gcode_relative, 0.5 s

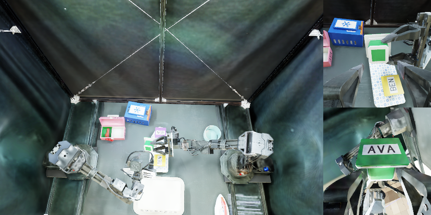R 52 38 217, -1 99 -10, -43 -10 -90, 44. L -6 67 250, 90 -20 -40, -14 -98 16, 55. Camera -220 6 1255, 43 -1 -90, 2 -100 2

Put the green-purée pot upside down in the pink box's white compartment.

T1 G91 G1 X0.0 Y0.0 Z0.2 A0.0 B0.0 C0.0 S28.2
T2 G91 G1 X2.6 Y0.4 Z-0.2 A0.0 B0.0 C0.0 S55.8
